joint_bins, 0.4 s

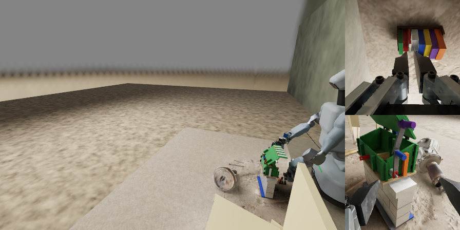R joints -63 32 -10 72 42 42 -44, 382 -229 332, 46 86 -22, 89 -44 13, 79. L joints 31 -71 73 -68 144 -20 1, 255 -87 61, 10 -48 -87, 98 20 0, 9. Camera 602 1836 1219, 44 -86 -28, -89 -45 0

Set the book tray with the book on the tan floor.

128 128 128 128 128 128 128 201 128 154 128 108 134 158 127 19
